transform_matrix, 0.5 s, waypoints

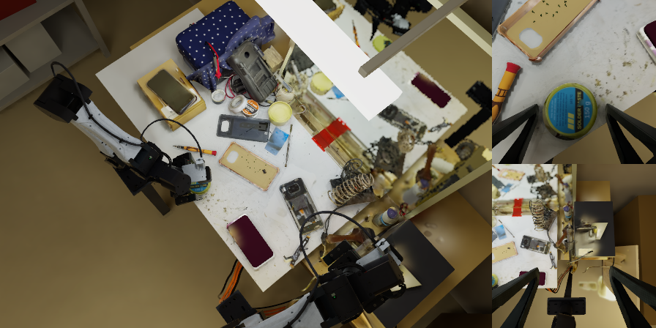R 276 -351 315, 48 0 -88, 2 -100 1, 98. L 133 118 19, 46 -27 -85, -50 -87 0, 98. Camera 22 -255 1338, 19 24 -95, 79 -62 0
right matrix: 0.876 0.018 0.482 0.276 0.020 -1.000 0.002 -0.351 0.482 0.008 -0.876 0.315; gripper: 0.098
left matrix: 0.732 -0.501 0.462 0.133 -0.424 -0.866 -0.266 0.118 0.533 -0.001 -0.846 0.019; gripper: 0.098

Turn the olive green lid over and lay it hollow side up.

left matrix: 0.735 -0.501 0.457 0.134 -0.434 -0.866 -0.250 0.121 0.521 -0.014 -0.854 0.016
